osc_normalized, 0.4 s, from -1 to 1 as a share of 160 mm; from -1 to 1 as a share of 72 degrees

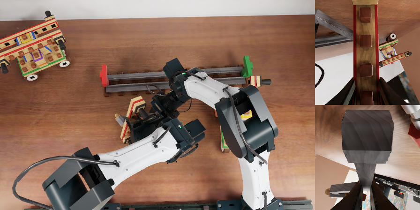R 298 57 53, -34 71 -62, -72 -62 -31, 11. L 266 99 162, 64 57 -52, -46 82 34, 31. Camera 31 29 898, 35 0 -94, -3 -100 -1

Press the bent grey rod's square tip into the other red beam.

[-0.039, 0.003, 0.039, 0.000, 0.000, 0.000, 1.00, 0.003, 0.002, 0.000, 0.000, 0.000, 0.000, 1.00]
